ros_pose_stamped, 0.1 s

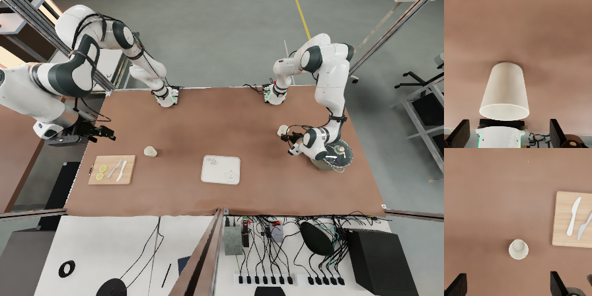R 608 -556 482, 5 -1 -100, 10 -99 2, 89. L 409 532 117, -72 -13 -68, 17 -98 0, 89. Camera 870 42 1068, -34 -3 -94, 0 100 -3
right_pose: {position: {x: 0.6082, y: -0.5558, z: 0.4822}, orientation: {x: 0.998, y: 0.050, z: 0.025, w: 0.007}}
right_gripper: {position: 0.0890}
left_pose: {position: {x: 0.4091, y: 0.5315, z: 0.1166}, orientation: {x: 0.914, y: 0.080, z: -0.396, w: 0.035}}
left_gripper: {position: 0.0888}

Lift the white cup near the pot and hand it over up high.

left_pose: {position: {x: 0.3999, y: 0.5342, z: 0.1057}, orientation: {x: 0.913, y: 0.079, z: -0.398, w: 0.036}}
left_gripper: {position: 0.0894}
